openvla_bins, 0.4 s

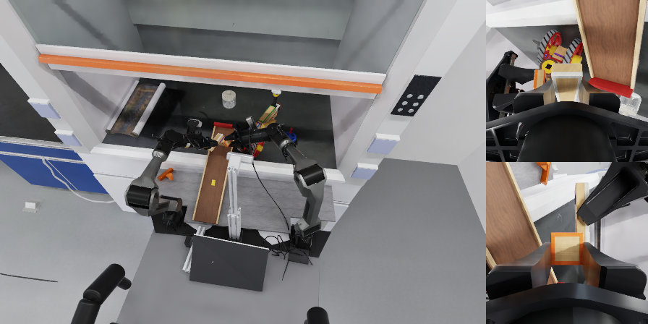R -61 -93 1190, -86 12 49, -44 -65 -62, 31. L -136 -85 1192, 69 1 72, -71 -18 68, 31. Camera 1108, 1 -58 -82

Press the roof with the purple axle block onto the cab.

135 130 127 128 125 127 46 128 128 128 128 128 128 48
